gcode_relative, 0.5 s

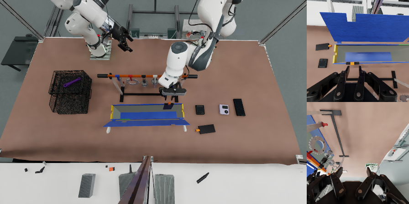R 255 -119 380, 1 59 -81, -100 -1 -1, 85. L 593 127 295, 31 -3 -95, 1 -100 3, 36. Camera 868 27 1050, -31 0 -95, -1 100 0

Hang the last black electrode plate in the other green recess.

T2 G91 G1 X0.7 Y-0.1 Z-1.8 A0.3 B0.0 C-0.1 S36.2
